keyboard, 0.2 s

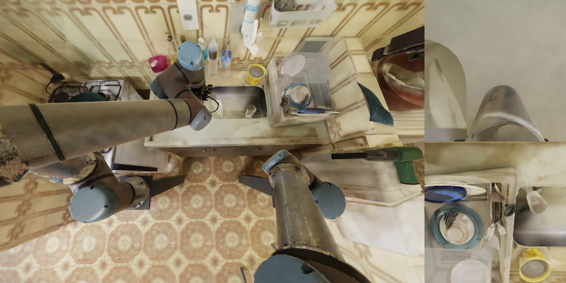R 442 231 274, 0 89 46, -100 1 -1, 88. L -67 578 405, -2 97 26, -100 -1 -3, 63. Camera 857, 1 97 24, 100 -1 0

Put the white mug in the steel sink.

L> d55 f7 w3 x40
